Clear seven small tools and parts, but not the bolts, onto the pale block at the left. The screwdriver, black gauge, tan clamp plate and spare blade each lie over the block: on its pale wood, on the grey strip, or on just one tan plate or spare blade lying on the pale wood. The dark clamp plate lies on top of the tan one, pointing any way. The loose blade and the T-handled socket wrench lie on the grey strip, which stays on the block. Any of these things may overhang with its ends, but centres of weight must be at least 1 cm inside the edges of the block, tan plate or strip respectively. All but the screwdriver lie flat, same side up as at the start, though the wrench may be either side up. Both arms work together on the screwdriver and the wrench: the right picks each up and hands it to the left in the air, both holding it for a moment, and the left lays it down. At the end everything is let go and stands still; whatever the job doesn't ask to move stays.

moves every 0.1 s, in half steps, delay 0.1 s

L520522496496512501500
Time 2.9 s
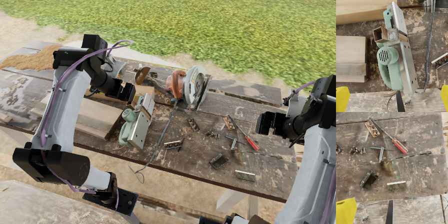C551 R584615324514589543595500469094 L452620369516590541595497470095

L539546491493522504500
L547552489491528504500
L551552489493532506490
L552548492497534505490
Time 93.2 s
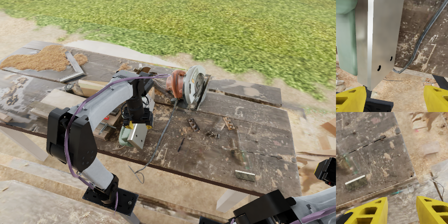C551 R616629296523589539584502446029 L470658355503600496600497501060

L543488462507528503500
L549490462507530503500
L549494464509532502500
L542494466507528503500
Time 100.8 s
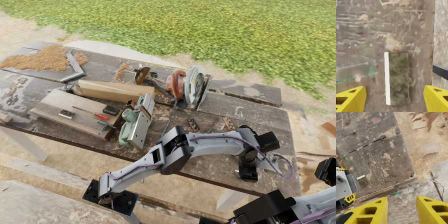C551 R616629296523589539584502446029 L586685320535593493479501402060

L494584499498498511500
L492584500499498513500
L492584500499498513500
L492576500499498513500
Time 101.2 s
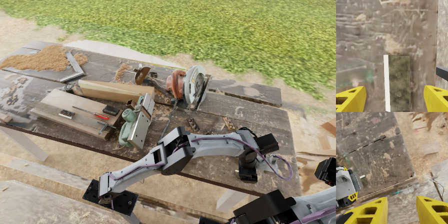C551 R616629296523589539584502446029 L586687320535593493478500402060

L489570498498498511500
L491564498500498510500
L490562500500496510500
L490556500500496510500
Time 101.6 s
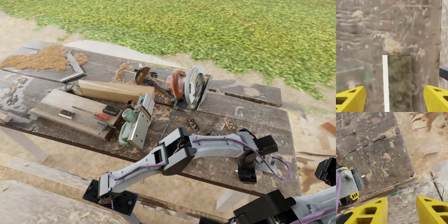C551 R616629296523589539584502446029 L586689320535594493478500402060

L490558500498496511500
L490554500498498511500
L490544500500498508500
L492522502
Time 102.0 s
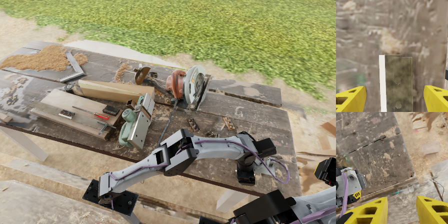C551 R616629296523589539584502446029 L585696320531595492479499402060

hold
hold
L498500500500500500460
L498500500500500500460
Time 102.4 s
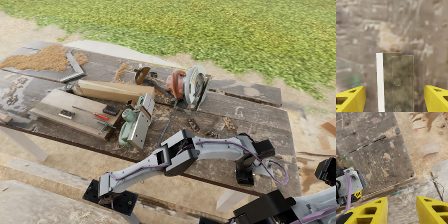C551 R616629296523589539584502446029 L585696320531595492480499402051

L496500501500500502460
L495502503501500504467
L494500501500500502467
L494500501500500502467
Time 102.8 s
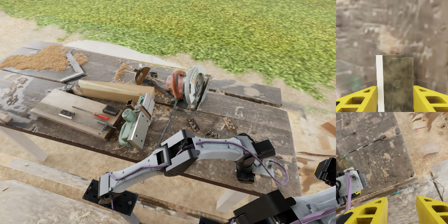C551 R616629296523589539584502446029 L586696320532594492480499402034

L494502501
L494502501
L494502501
L494502501
L494502501
L494502501
L494500501
L494500501
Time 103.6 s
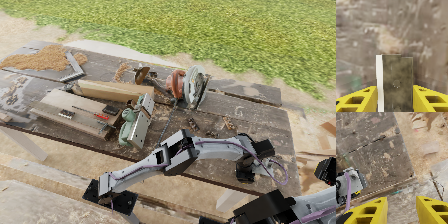C551 R616629296523589539584502446029 L586696320532594492480499402034

L494500501
L496500501
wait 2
L494468501
L490434502
L469406509500486502490
L454380514500472498490
L447372520500462490490
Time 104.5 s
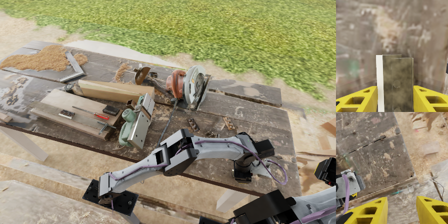C551 R616629296523589539584502446029 L580695320524597494482498402034

L453372529502458481490
L467386536503458475490
L472406541503458475490
L472418541502458473490
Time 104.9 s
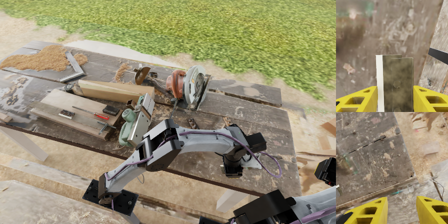C551 R616629296523589539584502446029 L565683322520598499500499400034

L474422539502460473490
L472418539504460472490
L475414543506458470490
L477418542506460470490
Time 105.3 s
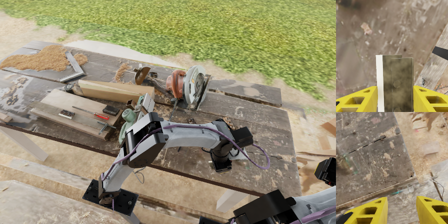C551 R616629296523589539584502446029 L552679327519598504519500402034

L471424543504460472490
L467428544504460472490
L466434540504462474490
L464434541506460474490
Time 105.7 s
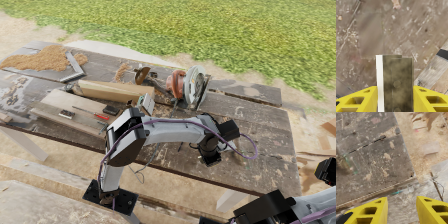C551 R616629296523589539584502446029 L538673332519598510540501408034

L462434541507460476490
L462438541507460476490
L459438544507460478490
L452442544507460478490
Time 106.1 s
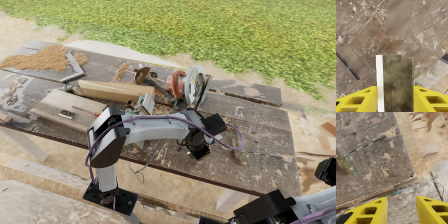C551 R616629296523589539584502446029 L529670336518597515554502416035

L452446542506462480490
L448448541506462482490
L448448541506460482490
L447450539506462482490
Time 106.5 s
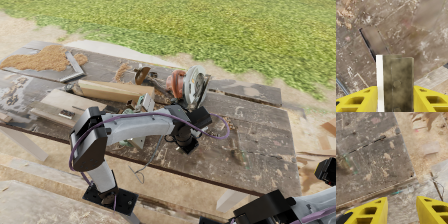C551 R616629296523589539584502446029 L516666341516597519569503428035

L443452539507462484490
L442452542509462484490
L445454539509462484490
L443456539509462486490
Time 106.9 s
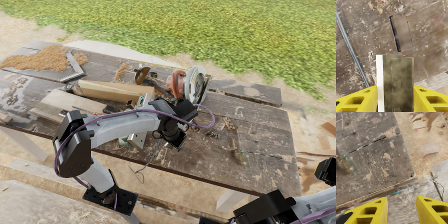C551 R616629296523589539584502446029 L502663346512597523583503445035

L439456540509462486490
L441458540509464486490
L437458541509464486490
L437458541509464488490
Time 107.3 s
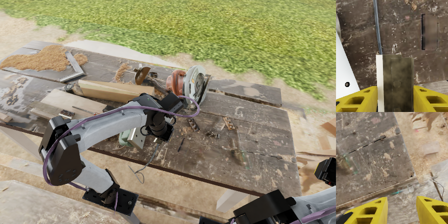C551 R616629296523589539584502446029 L491660350508596525591503460035

L441460540509464488490
L439460540509464488490
L436462541512464489490
L437462541512466489490
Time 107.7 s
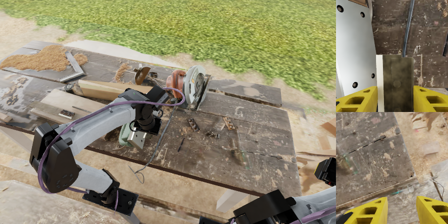C551 R616629296523589539584502446029 L478658355503596526598503478035

L436464541512466489490
L434464542512466489490
L438464543514468491490
L438464543514468491490
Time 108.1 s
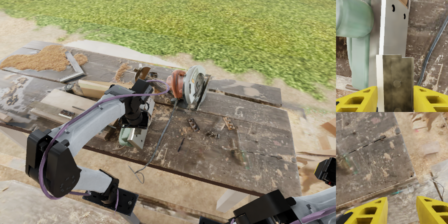C551 R616629296523589539584502446029 L464657359498597526600503499035

L437464547516468490490
L437462549517470492490
L436464551519470492490
L437466555519470492490
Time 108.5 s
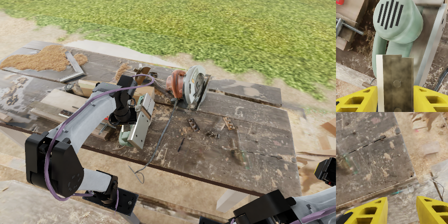C551 R616629296523589539584502446029 L451657361492597524598503518035

L438468559519472494490
L439472565521472493490
L436476570521470495490
L436476572523472495490
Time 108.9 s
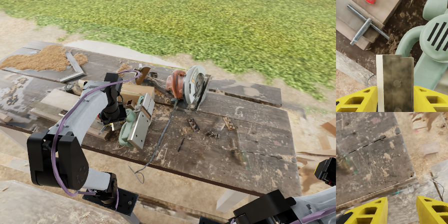C551 R616629296523589539584502446029 L437658364487597520592504538035

L435480574526470496490
L431482575526468498490
L431484575526470498490
L427486576527466500490
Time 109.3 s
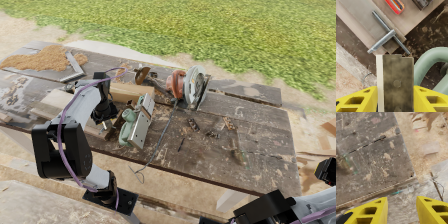C551 R616629296523589539584502446029 L427661367484597517586505551035

L421488577527464502490
L423488577527466502490
L419492578528464504490
L417496578528464506490
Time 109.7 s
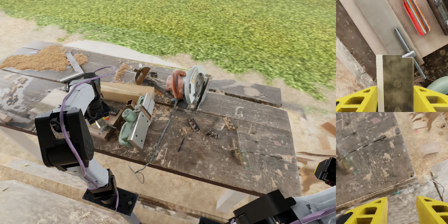C551 R616629296523589539584502446029 L415667371482597514574505567035

L419494576526464506490
L415500577526462508490
L413502577526462508490
L416504574526462508490
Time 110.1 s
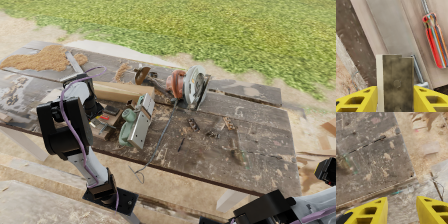C551 R616629296523589539584502446029 L406672374479597511563505578035

L417510570525462509490
L423512569525464511490
L429510565525466511490
L442498560525472511490
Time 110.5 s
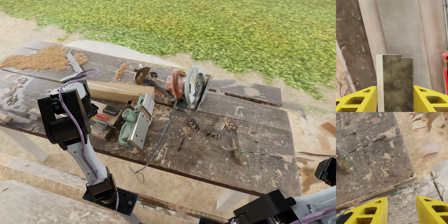C551 R616629296523589539584502446029 L396681378476597506546506588035

L450494559525478511490
L455492555523482511490
L457494555523486509490
L460494550521488510490
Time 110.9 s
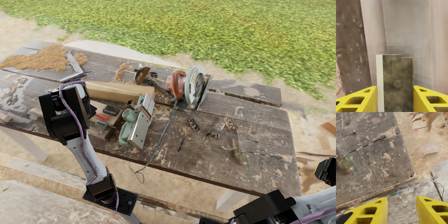C551 R616629296523589539584502446029 L393685379474596506539505592035

L462488550521490510490
L465490547520492508490
L469494544518494506490
L470500540518494506490
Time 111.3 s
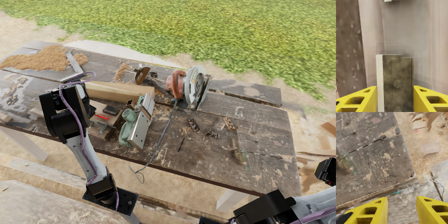C551 R616629296523589539584502446029 L391686381473596507537504593035

L472504537515496505490
L475504534513496505490
L478502532513496503490
L482502529511496502490
